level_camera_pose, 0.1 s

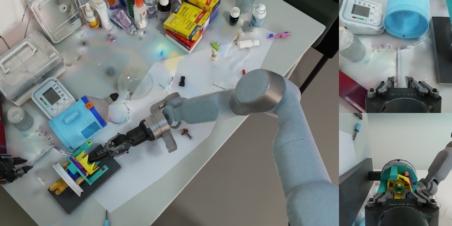R -225 1160 290, -87 1 -49, -2 -100 2, 22. L -435 1246 300, 32 89 33, 71 0 -70, 27. Camera 1280, 0 94 35, 100 0 0
R444790322413501451498400502022 L391812325532589533571500430027

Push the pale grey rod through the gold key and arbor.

R444790323413501451498400502014 L392813326532589533572500430028
